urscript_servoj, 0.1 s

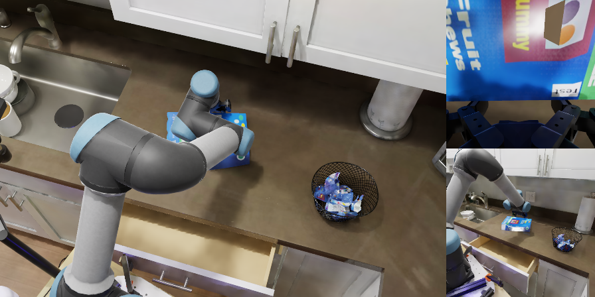R joints -175 -55 99 -152 -82 156, 676 232 39, 29 17 -94, -51 86 0, 85. Camera -84 -296 1371, 43 27 -86, 53 -85 0
servoj([-3.0519, -0.9626, 1.7308, -2.6488, -1.4265, 2.7194])
rq_move(1)

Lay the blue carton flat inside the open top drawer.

servoj([-3.0717, -1.0090, 1.8037, -2.6814, -1.4188, 2.7017])
rq_move(0)
